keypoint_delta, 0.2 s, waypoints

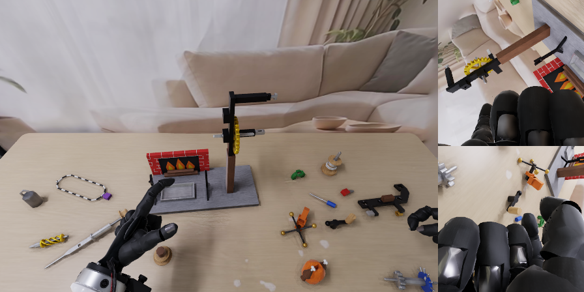R 416 466 212, -97 10 22, -21 -81 -55, 16, tips -6 -139 198, 11 -159 198, -4 -123 119, -5 -129 104, 21 -117 96. L -82 428 219, 95 -17 26, -22 20 95, 94, tips -69 97 197, -43 217 202, -4 127 108, 4 136 94, 15 128 80. Camera 622, -1 72 70, 100 1 0

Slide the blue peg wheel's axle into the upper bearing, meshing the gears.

R539540473503508508501496512t500500500i500501500
